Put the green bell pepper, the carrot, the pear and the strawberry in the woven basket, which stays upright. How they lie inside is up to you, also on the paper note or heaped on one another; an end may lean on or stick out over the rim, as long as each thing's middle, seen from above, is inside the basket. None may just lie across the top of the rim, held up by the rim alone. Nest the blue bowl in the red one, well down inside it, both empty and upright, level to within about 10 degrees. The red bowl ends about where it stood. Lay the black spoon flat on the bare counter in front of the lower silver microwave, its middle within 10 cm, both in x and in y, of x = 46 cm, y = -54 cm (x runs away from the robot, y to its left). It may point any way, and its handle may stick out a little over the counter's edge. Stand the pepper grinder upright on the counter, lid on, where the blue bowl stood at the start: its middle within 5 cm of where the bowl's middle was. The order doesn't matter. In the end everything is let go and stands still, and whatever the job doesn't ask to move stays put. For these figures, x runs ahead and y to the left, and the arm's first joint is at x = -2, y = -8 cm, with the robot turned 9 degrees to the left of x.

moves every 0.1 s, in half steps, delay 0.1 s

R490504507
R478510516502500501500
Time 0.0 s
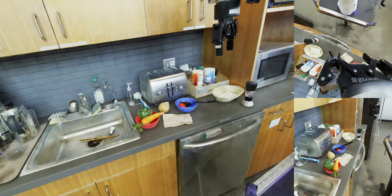C525 R570531386506600498427503431087e647457300

R448524541506500502500
R418536564510500503500
R390548585515500503500
R371554601519502504500
R363558613522502504500
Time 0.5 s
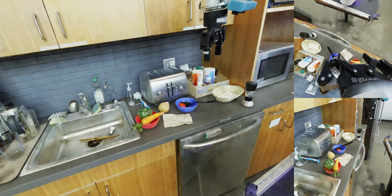C525 R559537393503600504428505431087e641454306

R359558617524502505500
R362556617522502504500
R365554617521502505500
R380546603516504505500
R395538592512504504500
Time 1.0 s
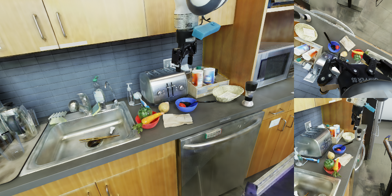C525 R536548411499598518428512431087e626452324

R421526571508504503500
R441514556506504502500
R462502539
R477494528
R486492519
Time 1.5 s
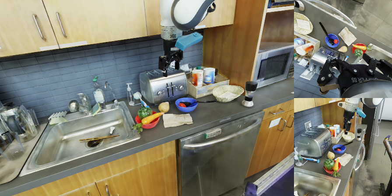C525 R524554420498598521428513432087e617454337

R492490514
R495492514
R496492512
R497494510
R498498506
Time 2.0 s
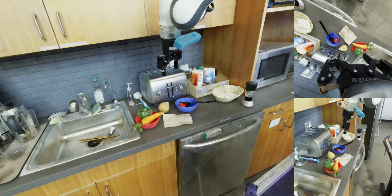C525 R523553422498597522427514433087e616454338

hold
hold
hold
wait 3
R490510500500502500500
R482520501500506500500
